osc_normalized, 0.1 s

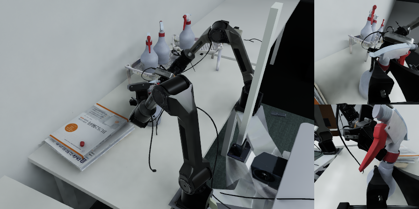R 340 2 121, 5 96 -28, 100 -5 0, 35. L 339 17 165, 40 -89 -20, -88 -44 20, 30. Camera -174 795 834, 41 -67 -62, -85 -52 0

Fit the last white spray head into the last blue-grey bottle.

[0.002, 0.003, 0.000, 0.000, 0.000, 0.000, 1.00, -0.005, -0.008, 0.000, 0.000, 0.000, 0.000, 0.51]
